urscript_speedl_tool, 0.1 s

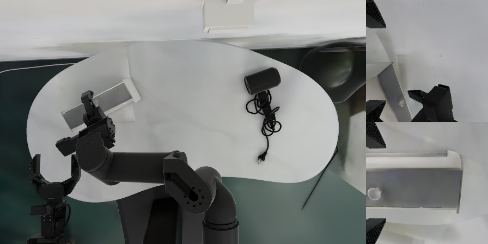R -298 1049 -115, -21 94 27, -43 -34 84, 105. L -414 959 -248, 0 25 97, 100 4 -1, 108. Camera 1166, -1 99 -17, 100 1 0

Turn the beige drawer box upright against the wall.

speedl(in_tool([-0.001, -0.012, 0.038, 0.00, 0.02, 0.01]), a=5) # right
rq_move(11) # right
speedl(in_tool([0.000, 0.000, 0.000, 0.00, 0.00, 0.00]), a=5) # left
rq_move(0) # left
